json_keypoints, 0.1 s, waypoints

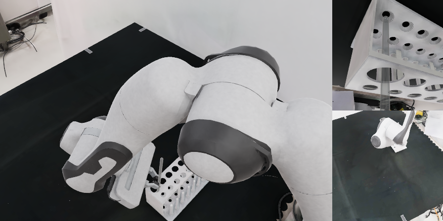R 411 84 127, -71 -43 -56, 52 -85 0, 7. Camera 97 376 907, 46 -49 -74, -73 -69 0
{"arm": {"points": [496.3, 135.3, 194.0, 404.3, 95.3, 126.7, 418.4, 72.1, 126.7]}}

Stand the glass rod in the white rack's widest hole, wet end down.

{"arm": {"points": [497.2, 135.8, 193.8, 407.2, 93.3, 125.9, 417.8, 75.8, 125.9]}}
